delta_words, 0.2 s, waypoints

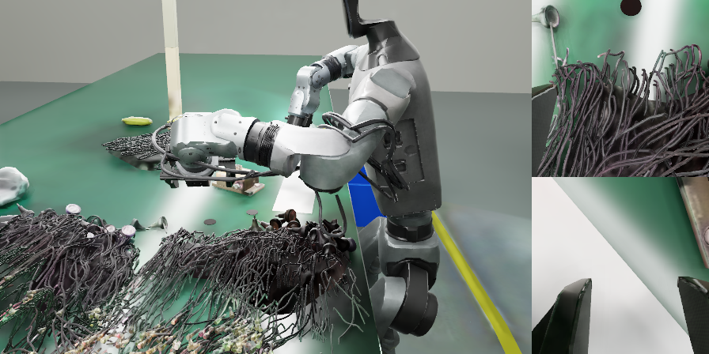R 38 409 1056, -32 91 -26, -63 0 78, 39. L -106 316 754, -2 69 72, 100 -1 3, 82. Camera 468, 0 37 93, 100 0 0

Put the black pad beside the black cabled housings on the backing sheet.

R left 15 down 1 near 33 ccw 1 open 1 L right 0 tipaway 0
